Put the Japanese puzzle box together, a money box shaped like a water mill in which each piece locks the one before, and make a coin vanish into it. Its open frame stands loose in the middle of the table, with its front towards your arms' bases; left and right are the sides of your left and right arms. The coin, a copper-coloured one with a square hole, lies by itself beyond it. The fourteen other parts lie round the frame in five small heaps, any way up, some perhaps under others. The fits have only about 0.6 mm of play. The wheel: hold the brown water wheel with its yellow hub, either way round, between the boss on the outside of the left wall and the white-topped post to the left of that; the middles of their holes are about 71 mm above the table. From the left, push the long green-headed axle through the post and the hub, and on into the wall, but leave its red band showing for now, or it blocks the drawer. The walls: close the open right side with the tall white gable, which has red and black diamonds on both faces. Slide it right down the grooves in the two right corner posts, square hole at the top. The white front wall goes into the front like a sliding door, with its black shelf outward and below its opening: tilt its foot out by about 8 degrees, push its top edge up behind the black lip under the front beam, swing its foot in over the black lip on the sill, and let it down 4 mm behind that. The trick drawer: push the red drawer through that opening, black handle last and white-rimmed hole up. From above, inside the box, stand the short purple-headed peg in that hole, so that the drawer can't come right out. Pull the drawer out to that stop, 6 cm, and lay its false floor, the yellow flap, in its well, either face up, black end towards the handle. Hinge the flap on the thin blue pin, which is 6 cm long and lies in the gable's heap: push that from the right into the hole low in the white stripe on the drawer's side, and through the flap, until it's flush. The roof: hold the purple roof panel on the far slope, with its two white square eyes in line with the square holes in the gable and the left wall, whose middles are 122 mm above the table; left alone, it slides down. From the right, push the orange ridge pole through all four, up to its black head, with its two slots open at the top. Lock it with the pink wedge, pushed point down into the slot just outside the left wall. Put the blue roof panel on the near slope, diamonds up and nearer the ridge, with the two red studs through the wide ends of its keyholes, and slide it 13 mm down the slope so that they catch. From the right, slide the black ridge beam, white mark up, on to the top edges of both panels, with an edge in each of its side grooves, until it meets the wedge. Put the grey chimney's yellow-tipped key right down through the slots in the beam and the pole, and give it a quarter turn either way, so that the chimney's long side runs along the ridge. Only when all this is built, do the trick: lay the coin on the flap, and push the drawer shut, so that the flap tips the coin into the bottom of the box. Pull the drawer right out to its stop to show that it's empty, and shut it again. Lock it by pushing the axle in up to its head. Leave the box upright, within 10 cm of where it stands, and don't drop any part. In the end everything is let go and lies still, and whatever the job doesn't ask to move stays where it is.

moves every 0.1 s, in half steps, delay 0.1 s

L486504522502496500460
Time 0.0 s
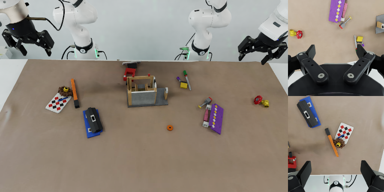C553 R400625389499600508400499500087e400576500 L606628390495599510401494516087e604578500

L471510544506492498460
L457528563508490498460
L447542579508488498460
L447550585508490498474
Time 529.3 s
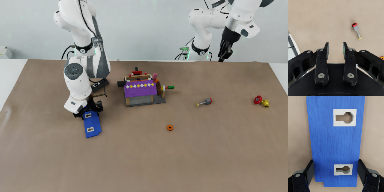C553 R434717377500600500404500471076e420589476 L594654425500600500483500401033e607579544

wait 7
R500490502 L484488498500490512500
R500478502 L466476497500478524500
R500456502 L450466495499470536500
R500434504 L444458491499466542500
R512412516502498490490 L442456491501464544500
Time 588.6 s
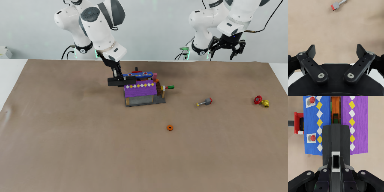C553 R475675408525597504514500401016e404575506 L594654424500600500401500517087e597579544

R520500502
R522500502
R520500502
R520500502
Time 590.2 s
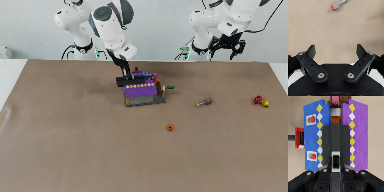C553 R486675410525597504514500401016e408576504 L594654424500600500401500517087e597579544

R522500502
R520500502
R520500502
R520500502
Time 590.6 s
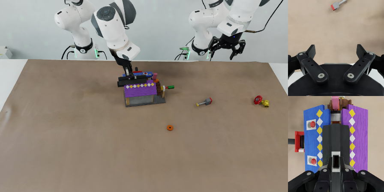C553 R488675410525597504514500401016e409576503 L594654424500600500401500517087e597579544

R520500502
R522500502
R522500502
R520500502
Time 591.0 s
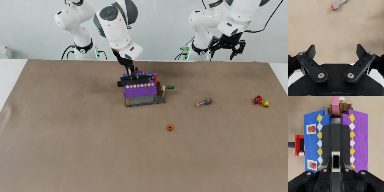C553 R491675410525597504514500401016e410576503 L594654424500600500401500517087e597579544

R520500502
R522500502
R520500502
R520500502
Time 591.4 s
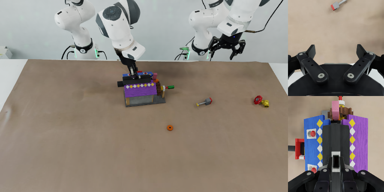C553 R494675411525597504514500401016e411576502 L594654424500600500401500517087e597579544

R522500502
R520500502
R520500502
R522500502
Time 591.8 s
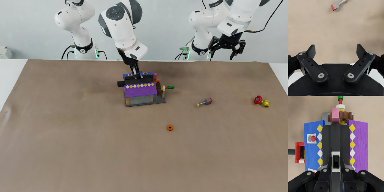C553 R496675411525597504514500401016e412577502 L594654424500600500401500517087e597579544

R520500502
R500500500
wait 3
R500500500500500500516 L500500496500486508460
R500500500500500500516 L502502492498472514460
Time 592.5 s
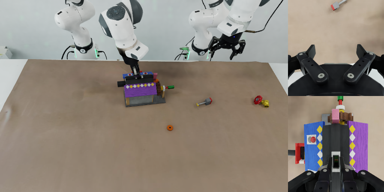C553 R496675411525597504514500401016e412577502 L595654424500600499401500516087e598579544

R500500500500500500516 L500508488496458522460
R500500500500500500507 L500512486496452526470
R492480498 L502520486498448526486
R484458496 L504522486500448526493
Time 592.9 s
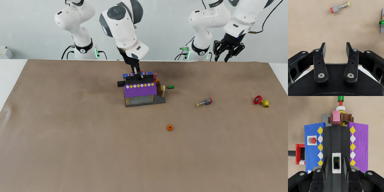C553 R497675411525597503514500401031e412577502 L594656422489599496401489495040e598579544

R474440496 L506528484502448526500
R464428503502502502500 L506532482502448528500
R438426509504508506500 L506534482504450526500
R416428513504514508500 L506536482506454526500
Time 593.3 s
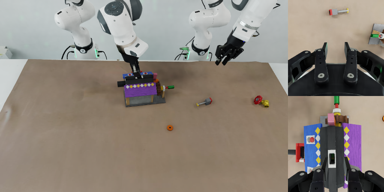C553 R495667409526596503512500401031e410576503 L595660420477597492407476471040e598579544

R410440513504514510500 L504532484506462522500
R398448512502514512500 L504530482506464520500
R392456512502516514500 L504530482508466520500
R384460514502518514500 L504532480508464520500
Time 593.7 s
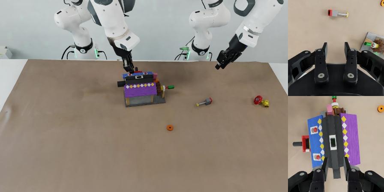C553 R485659408523597503504502400031e406575506 L595665419469594489417467455040e599578542

R380466516504518514500 L506534480508464522500
R376470518504518512500 L508536480508464522500
R374474520502518512500 L508538480510466522500
R374480522502518512500 L508538480510466522500
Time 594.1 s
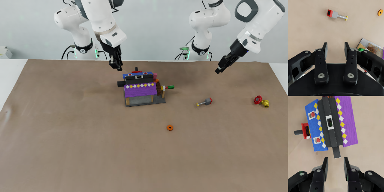C553 R471654406519598503494504400031e401574510 L596670417461591487429461442040e600578539

R374484526502516512500 L506538480512466522500
R374486528502516512500 L506538480512466522500
R374490526502518512500 L506538480512468522500
R376492526502518512500 L508538478512468522500
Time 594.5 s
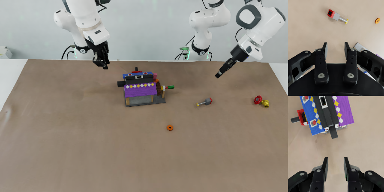C553 R455651406515599502484504401031e397574514 L596676415454587484443457430040e601577534

R376494526502518512500 L508538478514468522500
R376498528502518512500 L508538478514468524500
R378500528502518512500 L508540478514468524500
R378502528502516510500 L508540478516468524500
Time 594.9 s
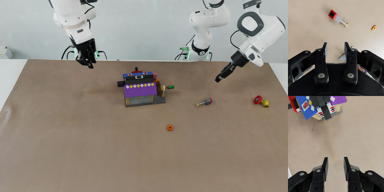C553 R440650405511599501474504403031e394574518 L596682413447583482459456420040e602576529

R410504531502512508500 L508528482512476516500
R410506531502512508500 L506526480512478518500
R406508531500514510500 L506526478512476520500
R392510528500516512500 L506528476514472522500
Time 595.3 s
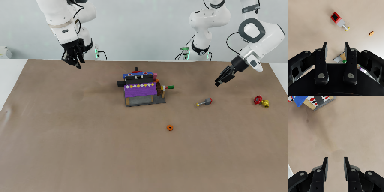C553 R428650405509600501467504406031e391574520 L597687412442579481472458414040e604576524

R414508531502512508500 L508524480512478518500
R412510531502514508500 L508526480514478518500
R406514531502514510500 L508526476514476520500
R396516530500518512500 L508526474516474524500
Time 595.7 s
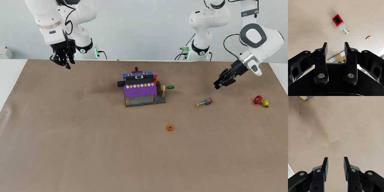C553 R416651404505600500459502409031e390574522 L597691411438575479484461409040e606576518

R392520530500520512500 L508532472520470528500
R394522530500520510500 L508536468523468534500
R424516529500514508500 L509536466527466538500
R454512527498506506500 L511536462529466540500
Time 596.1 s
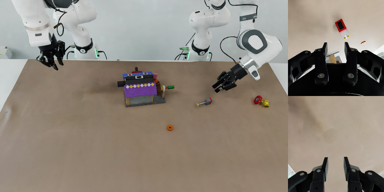C553 R403654405501600501450501413031e390575523 L597697410431569476503470405040e608576511

R476508526 L511532460529468542500
R486506526 L511528460529468542500
R486504526 L505526458529470542500
R486504526 L501524456529472540500
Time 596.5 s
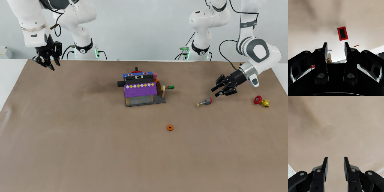C553 R401654405500600501449501414031e389575524 L598703408424559474523487404040e610578500

R490502522 L499516462522480530500
R496500516 L495510464512488520500
R500500510 L491504466506494512500
R500500502 L487498468502496510500
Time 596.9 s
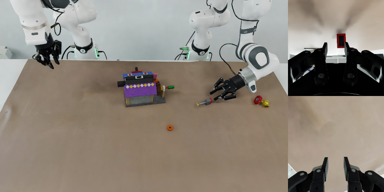C553 R399654408499600500450499414031e388575527 L597707406420554473530498405040e612581493

L482498470500496508500
R502502494 L478500470500496508500
R502500494 L478502472500498508500
R500500494 L478506472500498506500
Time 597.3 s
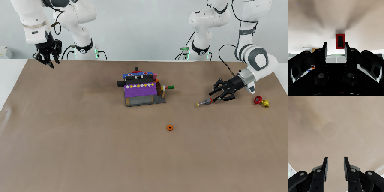C553 R400654409499600499450499414031e387576528 L595707405420553473531499405040e612581492

R500500494 L484504474
R498500494 L488502474
R498500494 L494500474
R498500494 L496500474
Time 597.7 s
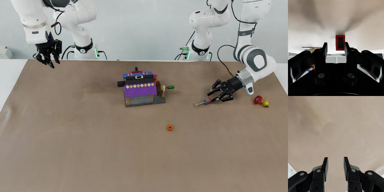C553 R400654409499600499450499414031e387576528 L594707405419552473531499405040e612582491

R498500494 L496500474
R498500494 L496502478
R498500494 L498502484
R498498494 L502502492
